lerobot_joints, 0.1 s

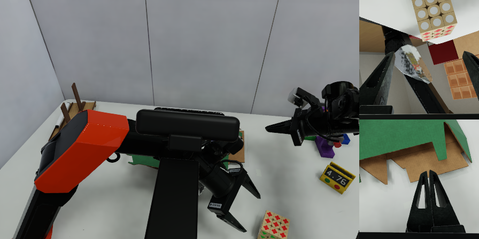R joints -5 108 -84 38 57 -60, 378 -229 152, 32 81 -49, 93 -36 0, 0. L joints -66 120 -96 24 -24 -132, 151 -150 108, -17 -72 -68, 88 -42 23, 79. Camera -154 -37 593, 77 10 -63, 13 -99 0
{"right_j1.pos": -4.6, "right_j2.pos": 108.5, "right_j3.pos": -83.8, "right_j4.pos": 37.8, "right_j5.pos": 57.5, "right_j6.pos": -60.4, "right_grip.pos": 0, "left_j1.pos": -65.6, "left_j2.pos": 120.1, "left_j3.pos": -96.3, "left_j4.pos": 24.2, "left_j5.pos": -24.5, "left_j6.pos": -131.6, "left_grip.pos": 84}

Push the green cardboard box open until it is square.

{"right_j1.pos": -4.6, "right_j2.pos": 108.5, "right_j3.pos": -83.8, "right_j4.pos": 37.8, "right_j5.pos": 57.5, "right_j6.pos": -60.4, "right_grip.pos": 0, "left_j1.pos": -64.6, "left_j2.pos": 114.2, "left_j3.pos": -90.2, "left_j4.pos": 22.5, "left_j5.pos": -21.9, "left_j6.pos": -126.8, "left_grip.pos": 84}
